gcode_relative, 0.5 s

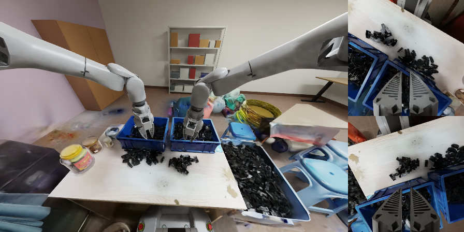R 460 -74 171, 10 5 -99, 35 93 8, 26. L 475 176 177, 6 -4 -100, -45 89 -6, 25. Base. Camera 51 24 643, 81 -1 -59, 0 -100 1

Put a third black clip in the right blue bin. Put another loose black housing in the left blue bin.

T1 G91 G1 X-19.9 Y1.4 Z-14.2 A-0.9 B0.5 C10.3 S27.1
T2 G91 G1 X-9.4 Y-12.5 Z-6.0 A0.6 B0.4 C-4.7 S25.9
